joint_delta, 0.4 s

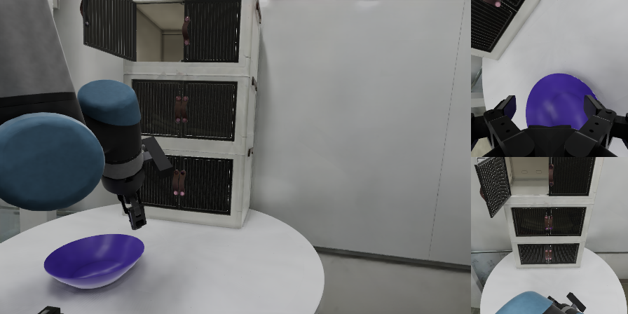R joints -218 -63 139 -187 -55 9, 529 -64 164, 59 27 -76, -45 -67 -59, 85. Camera 45 -376 351, 98 16 -11, 17 -98 5

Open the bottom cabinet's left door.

R705616366226226762499
